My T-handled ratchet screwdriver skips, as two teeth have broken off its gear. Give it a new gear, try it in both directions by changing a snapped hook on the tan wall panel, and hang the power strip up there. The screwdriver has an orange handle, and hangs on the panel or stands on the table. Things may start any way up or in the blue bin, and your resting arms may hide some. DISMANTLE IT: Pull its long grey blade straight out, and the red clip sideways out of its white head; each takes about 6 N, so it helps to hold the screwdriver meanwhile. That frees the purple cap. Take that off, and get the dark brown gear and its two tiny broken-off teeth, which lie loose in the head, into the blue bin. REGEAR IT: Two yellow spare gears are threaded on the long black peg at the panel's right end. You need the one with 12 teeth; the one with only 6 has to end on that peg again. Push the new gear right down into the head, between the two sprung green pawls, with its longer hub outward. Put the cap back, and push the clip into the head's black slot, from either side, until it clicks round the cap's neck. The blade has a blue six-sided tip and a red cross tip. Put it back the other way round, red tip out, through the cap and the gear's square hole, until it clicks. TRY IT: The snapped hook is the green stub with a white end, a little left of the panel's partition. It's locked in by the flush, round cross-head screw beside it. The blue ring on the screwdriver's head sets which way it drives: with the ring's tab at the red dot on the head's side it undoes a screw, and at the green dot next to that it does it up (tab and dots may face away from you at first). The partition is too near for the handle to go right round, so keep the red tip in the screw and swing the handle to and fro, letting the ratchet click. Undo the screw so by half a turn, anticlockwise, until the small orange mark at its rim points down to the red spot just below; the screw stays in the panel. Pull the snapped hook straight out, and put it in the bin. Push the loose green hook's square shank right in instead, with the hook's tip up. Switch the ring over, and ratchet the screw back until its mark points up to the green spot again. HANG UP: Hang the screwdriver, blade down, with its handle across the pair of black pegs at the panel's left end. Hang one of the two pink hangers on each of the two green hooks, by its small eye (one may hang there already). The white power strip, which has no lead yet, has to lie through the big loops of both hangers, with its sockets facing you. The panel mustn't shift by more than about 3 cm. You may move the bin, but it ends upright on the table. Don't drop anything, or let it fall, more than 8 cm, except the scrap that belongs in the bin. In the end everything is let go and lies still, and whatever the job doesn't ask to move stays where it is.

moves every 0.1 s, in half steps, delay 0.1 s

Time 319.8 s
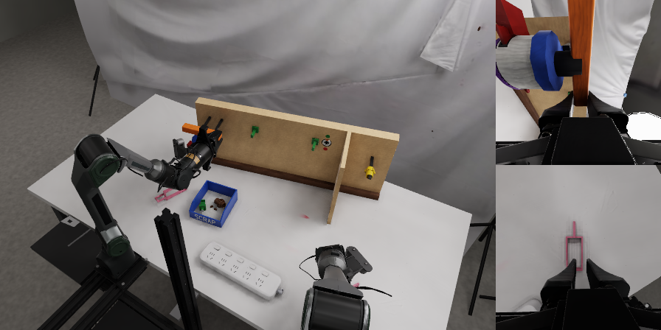C544 R560737372526596512543499410019 L476693487549503587502400503022

R499502495 L508500502
L508498502
L508498502
L506498501
L503500499
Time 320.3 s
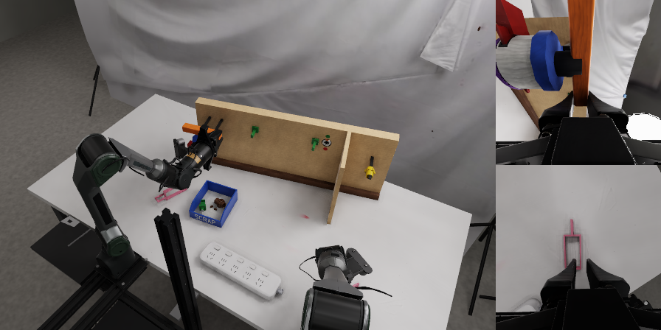C544 R560737371525596511542499409019 L476693487548503587502400502022

hold
hold
hold
hold
hold
